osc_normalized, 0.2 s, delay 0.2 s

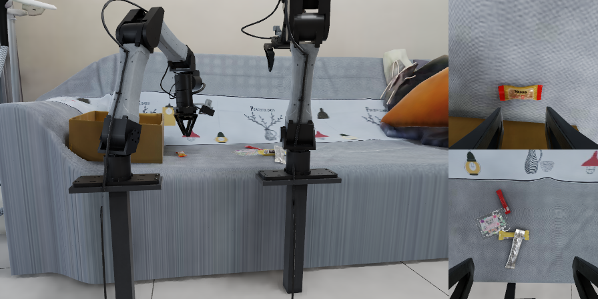R 272 -275 306, 46 -1 -89, 1 -100 2, 98. L 319 54 86, 0 -5 -100, -98 -19 1, 42. Camera -790 80 226, 97 -14 -18, -14 -99 0

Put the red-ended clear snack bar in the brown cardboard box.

[0.000, 0.000, 0.000, 0.000, 0.000, 0.000, -1.00, 0.004, 0.000, 0.002, -0.002, -0.004, 0.000, 0.15]
